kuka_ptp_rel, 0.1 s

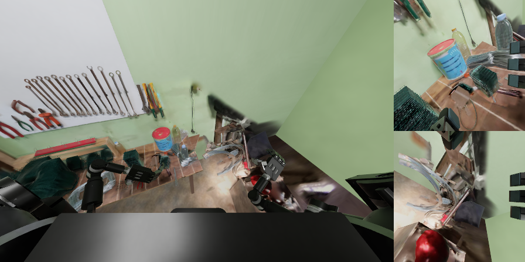R joints 105 -69 -125 -33 97 -92 -13, 524 -481 235, 61 19 -77, -19 98 9, 114, tips -112 -40 144, -161 -173 131, -137 -196 131, -110 -214 122. L joints -75 -67 -141 87 -68 -110 -2, 472 405 205, 90 28 -34, 28 -96 -4, 114, tips -112 41 144, -161 174 130, -136 197 129, -109 215 122. Torso joints 164. Base. Camera 40 2 991, 73 1 -68, 0 -100 -1

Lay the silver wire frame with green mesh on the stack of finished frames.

SET_base({forward 0.7, left -0.3, turn_left -0.05})
